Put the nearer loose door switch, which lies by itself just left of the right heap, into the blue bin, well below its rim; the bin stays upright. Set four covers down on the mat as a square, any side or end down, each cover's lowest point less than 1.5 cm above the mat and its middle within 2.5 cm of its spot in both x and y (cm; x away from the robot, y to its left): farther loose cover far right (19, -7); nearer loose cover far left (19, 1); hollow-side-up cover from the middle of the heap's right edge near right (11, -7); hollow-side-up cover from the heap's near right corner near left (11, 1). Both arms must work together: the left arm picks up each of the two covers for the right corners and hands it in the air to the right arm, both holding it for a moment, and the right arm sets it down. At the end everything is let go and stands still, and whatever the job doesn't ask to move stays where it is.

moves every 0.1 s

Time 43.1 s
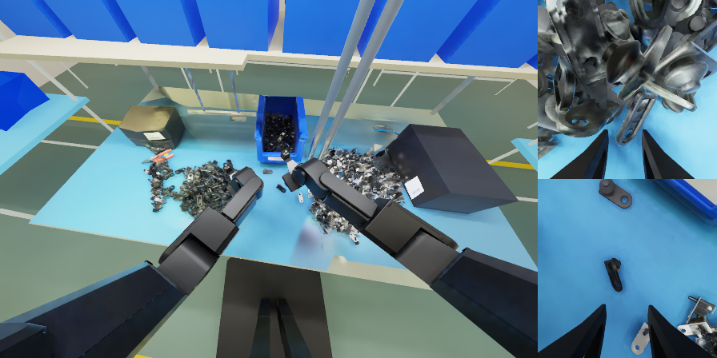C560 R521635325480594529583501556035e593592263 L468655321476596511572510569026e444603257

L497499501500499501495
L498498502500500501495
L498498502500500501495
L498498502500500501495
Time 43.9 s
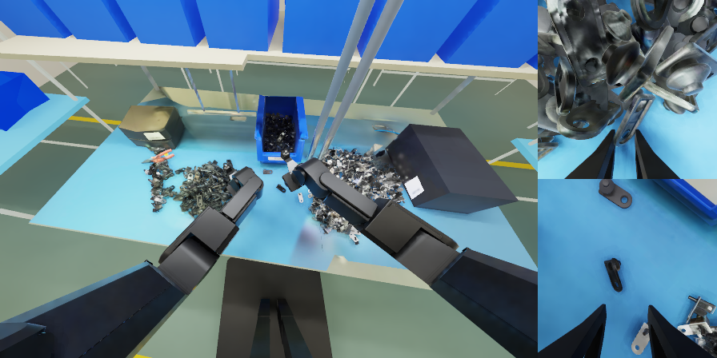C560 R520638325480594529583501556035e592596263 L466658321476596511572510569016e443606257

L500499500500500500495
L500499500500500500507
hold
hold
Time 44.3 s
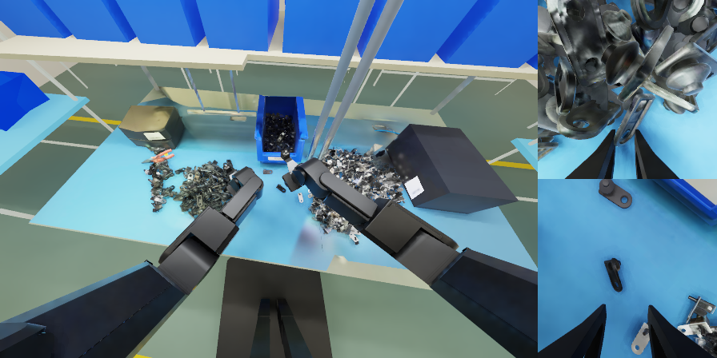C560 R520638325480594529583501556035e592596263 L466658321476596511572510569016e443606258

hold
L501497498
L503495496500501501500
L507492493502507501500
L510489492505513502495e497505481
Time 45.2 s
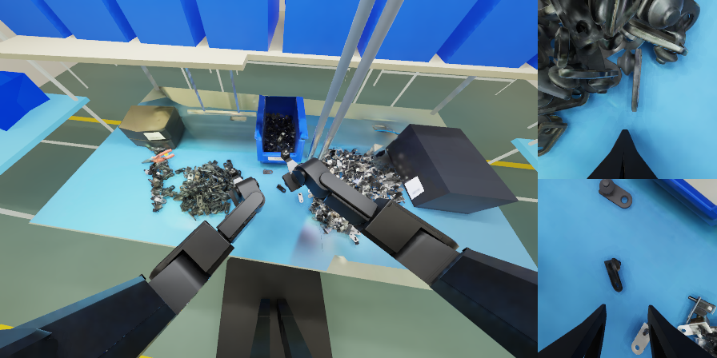C560 R521635325480594529583501556035e593592263 L470653316475594521584511553000e441605249

L506497507502506500500
L508495496501504498500
L501498496
L501497498501501499507
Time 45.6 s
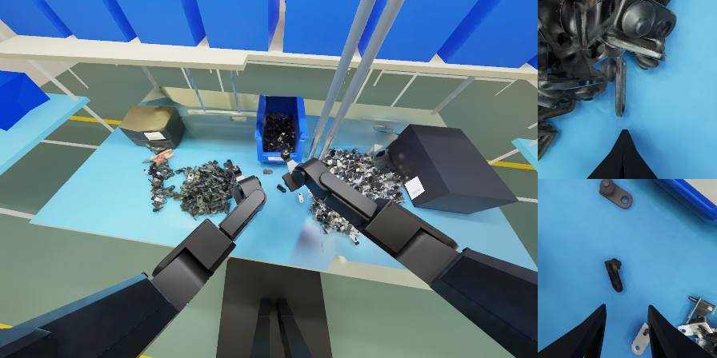C560 R521635325480594529583501556035e593592263 L472653317476594523586510549000e442605250

L500497498
L500497498
L500498498
L501498499
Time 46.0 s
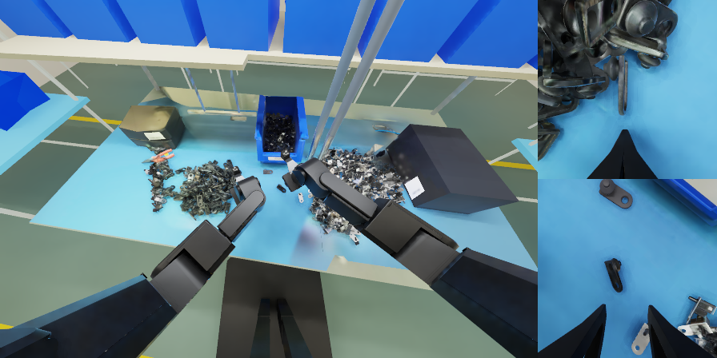C560 R521635325480594529583501556035e593592263 L472652317476594523587509549000e441605250

hold
hold
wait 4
L497499503500501495518
L495499505501502491518
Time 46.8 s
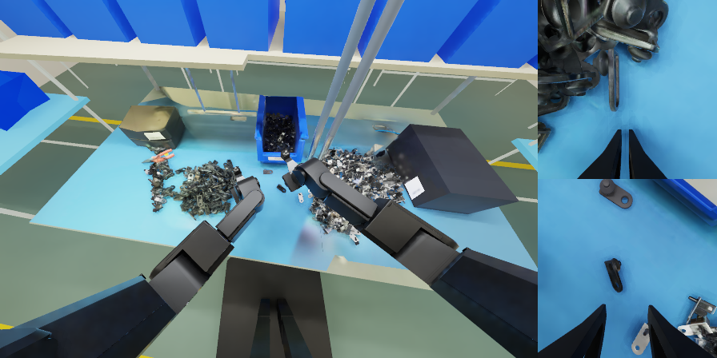C560 R521635325480594529583501556035e593592263 L473653317482596524588505547011e440605249

L489495507502500492512
L491497506501500495500
L493498507
L494500506
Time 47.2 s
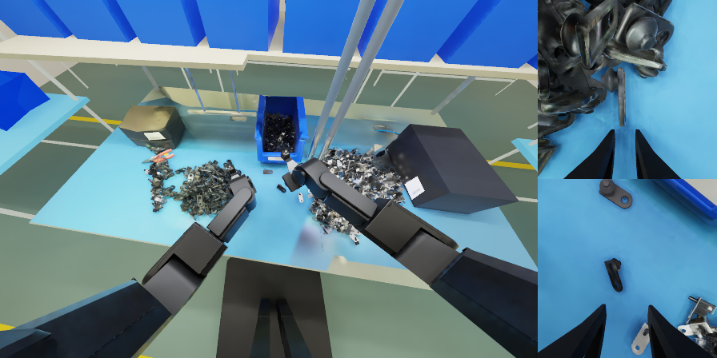C560 R521635325480594529583501556035e593592263 L471652319488596525589499546017e437605247

L494500505
L495499504
L496498503e497496506
L497499503e497496506
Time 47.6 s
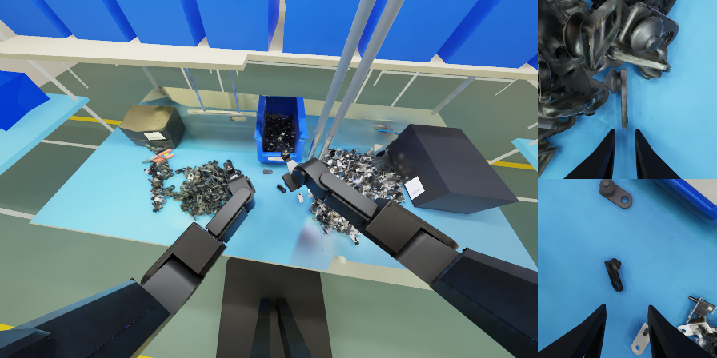C560 R521635325480594529583501556035e593592263 L470653319489596524589499546017e437605247

L496498505
L499497506
L500496505
L500498502
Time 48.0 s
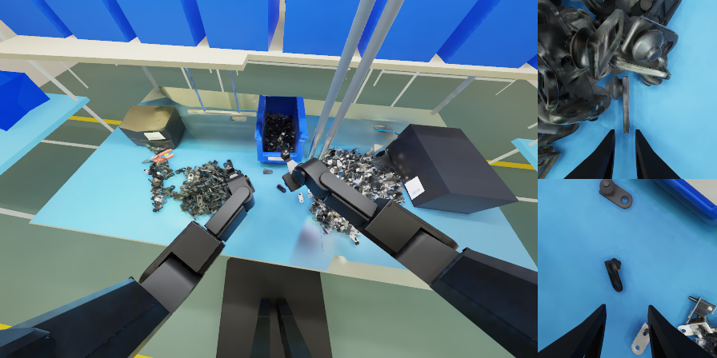C560 R521635325480594529583501556035e593592263 L469652320488596526589498546017e436604248

hold
hold
hold
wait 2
L499501503500498501500
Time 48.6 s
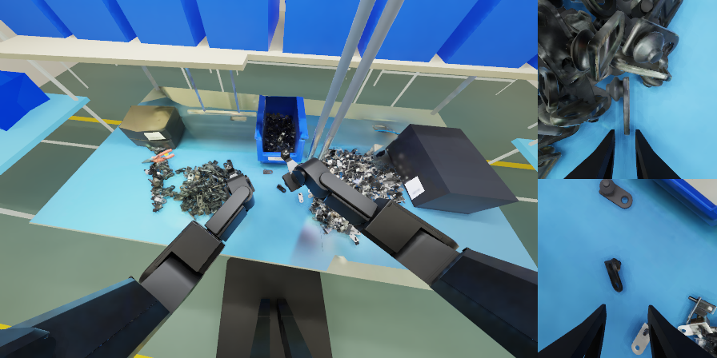C560 R521635325480594529583501556035e593592263 L469653320488596525588499547017e436604248

L498502505499497502500
L499502506499497501500
L501502506
L500503504
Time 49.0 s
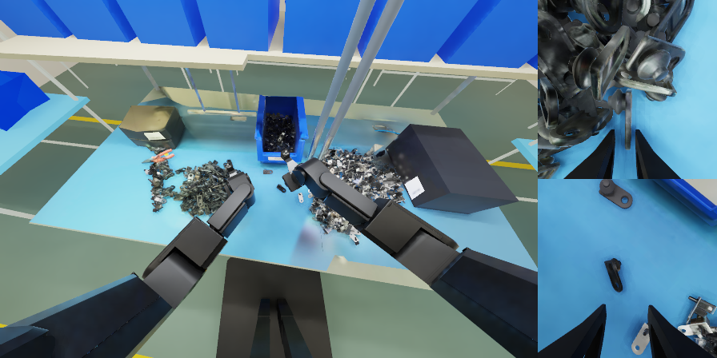C560 R521635325480594529583501556035e593592263 L468654322485596524587501549017e437604250

L498504504
L499501504500500500495
L501499502500500499495
L502498501500500499492
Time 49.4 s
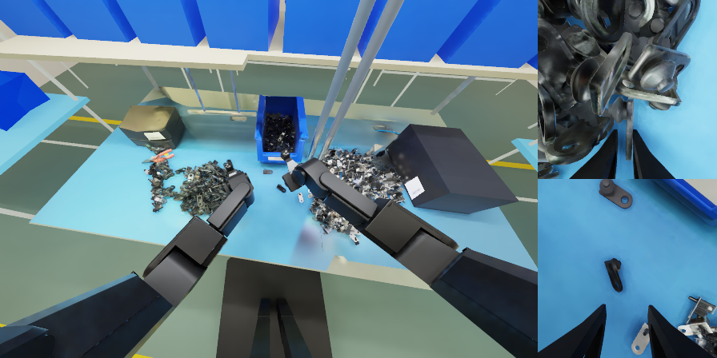C560 R521635325480594529583501556035e593592263 L467655323485596524587502549010e437604251

L502498500500499499494
L502498500500499500495
L502498501
L502499501
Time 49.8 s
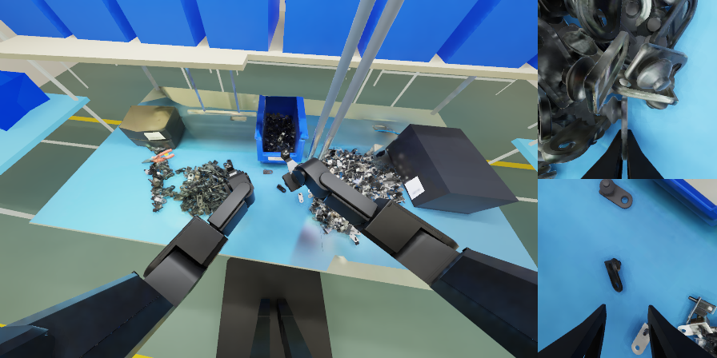C560 R521635325480594529583501556035e593592263 L468655323485596524587501549003e438604251

hold
L500499500500500500505
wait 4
R498495497500498506507 L502496499
R496491494500496512507 L505493498501501500500
R500484492501495518500 L511484496503507500500
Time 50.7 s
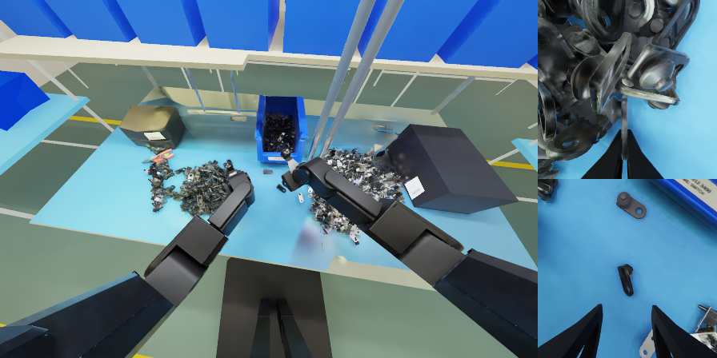C560 R518632323466590528579511560041e596592261 L468654323485596524587502549003e437604251

R501483486501493523500 L516476495505511500500
R501481483501492527500 L517468493509517496500
R500478482501491530500 L514467489510521494500
R501479484501491530500 L516469481512523487500
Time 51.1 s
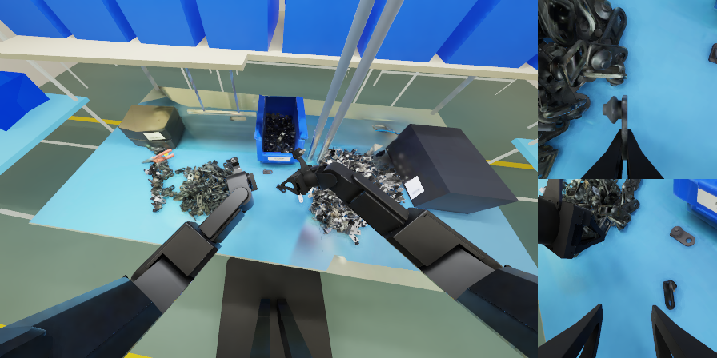C560 R513624316426564521556541573042e605593253 L475646322499593538596491525003e430606247

R503483485500491529500 L521470480514525480500
R504488487498492528500 L516470478515523477500
R504489486497492528500 L512471480515522476500
R503491488498493526500 L512473480515522476500
